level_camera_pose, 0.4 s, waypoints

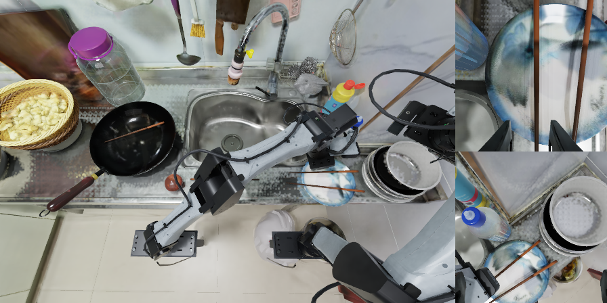R 404 375 207, 34 83 45, 79 0 -61, 98. L 291 593 240, 48 88 -1, 3 -2 -100, 28. Camera 709, -2 91 42, 100 2 0
R601594302534583545579500439098 L573648310548588499503498400028

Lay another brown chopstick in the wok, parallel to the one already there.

R601594302533583545580501440098 L577650308547588501503499400028
